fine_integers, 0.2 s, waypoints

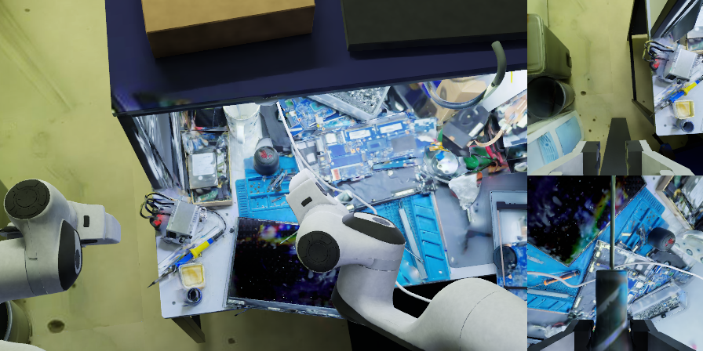R 379 -120 283, 50 -22 -84, 76 57 31, 26. L 335 394 303, 0 3 -100, 0 -100 -3, 19. Camera 10 44 1548, 33 -2 -94, -7 -100 0
37868,-12046,28338,12317,22494,696,2629,33503,39393,30276,-31155,-67,45,1859

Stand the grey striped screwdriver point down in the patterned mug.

44241,-3865,28886,6733,22306,662,0,33508,39393,30249,-31143,-71,33,2010
